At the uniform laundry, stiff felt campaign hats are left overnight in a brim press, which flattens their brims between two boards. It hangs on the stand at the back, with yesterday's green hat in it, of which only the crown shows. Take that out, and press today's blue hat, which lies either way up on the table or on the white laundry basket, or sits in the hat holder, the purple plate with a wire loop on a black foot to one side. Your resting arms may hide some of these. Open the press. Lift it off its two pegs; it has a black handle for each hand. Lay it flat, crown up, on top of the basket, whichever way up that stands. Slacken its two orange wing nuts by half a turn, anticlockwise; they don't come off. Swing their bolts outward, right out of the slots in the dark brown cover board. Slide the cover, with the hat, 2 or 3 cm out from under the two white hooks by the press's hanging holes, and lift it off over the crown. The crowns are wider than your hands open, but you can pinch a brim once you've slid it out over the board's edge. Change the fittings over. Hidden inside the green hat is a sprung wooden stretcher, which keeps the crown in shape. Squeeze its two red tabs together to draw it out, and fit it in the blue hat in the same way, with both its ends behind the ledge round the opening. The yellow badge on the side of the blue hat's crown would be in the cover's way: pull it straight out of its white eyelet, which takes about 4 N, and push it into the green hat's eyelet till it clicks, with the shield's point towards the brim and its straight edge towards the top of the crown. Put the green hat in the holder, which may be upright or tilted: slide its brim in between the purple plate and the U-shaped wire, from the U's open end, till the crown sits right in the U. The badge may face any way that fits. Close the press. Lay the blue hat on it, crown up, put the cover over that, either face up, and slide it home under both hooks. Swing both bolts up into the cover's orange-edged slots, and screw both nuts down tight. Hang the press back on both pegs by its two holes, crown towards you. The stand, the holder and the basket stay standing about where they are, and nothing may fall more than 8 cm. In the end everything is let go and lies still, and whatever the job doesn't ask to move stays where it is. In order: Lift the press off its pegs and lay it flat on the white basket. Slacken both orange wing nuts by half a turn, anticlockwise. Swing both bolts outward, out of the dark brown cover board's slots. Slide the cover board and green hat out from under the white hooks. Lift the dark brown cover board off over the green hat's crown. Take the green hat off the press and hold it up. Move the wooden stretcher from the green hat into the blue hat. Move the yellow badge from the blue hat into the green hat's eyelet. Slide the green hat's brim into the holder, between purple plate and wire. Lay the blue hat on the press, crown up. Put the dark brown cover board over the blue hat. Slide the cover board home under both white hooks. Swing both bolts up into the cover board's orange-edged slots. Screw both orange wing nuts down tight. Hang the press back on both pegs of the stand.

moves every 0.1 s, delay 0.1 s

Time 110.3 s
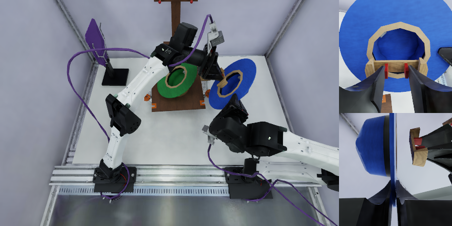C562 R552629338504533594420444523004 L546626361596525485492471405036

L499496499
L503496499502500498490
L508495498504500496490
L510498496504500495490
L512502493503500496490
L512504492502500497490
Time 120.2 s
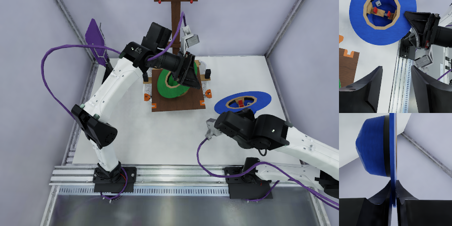C562 R566645332514563576475428565004 L518620347592539491517442420046

R485521468465526540497 L463528477469486522500
R474515468467525543497 L477528485474490518500
R465510469468524544497 L485524490479492514500
R457504473470523546497 L491517496486495509500
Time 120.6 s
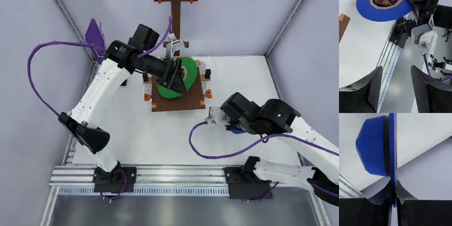C562 R565650325505586551519449584004 L507622340586550491534430437046

R452498476471523547497 L496514500491496506500
R449491481474523549497 L499512502494497505500
R446486484476524550497 L501511503495497504500
R445480489477525550497 L501511503495497504500
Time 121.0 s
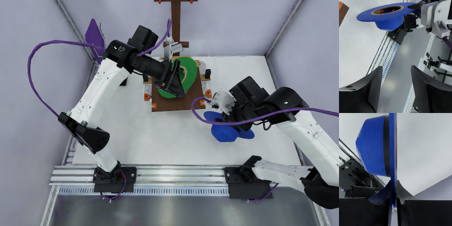C562 R557651321481593532555483582004 L505623339584553490538428441046

R444475494478526551497 L501511503495498504500
R447471497478527551497 L501511503496498504500
R449468499478527550497 L501510503496499503500
R455470497475527549497 L502509503497499503500
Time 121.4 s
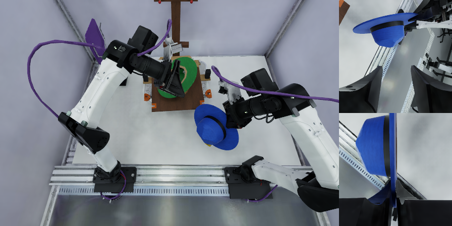C562 R548648319457587525575519564004 L505624339584554490540428443046

R460472495473526547497 L502508503498500502500
R466475494470526545497 L502506502
R470475494469525544497 L501502500
R476477494467524542497
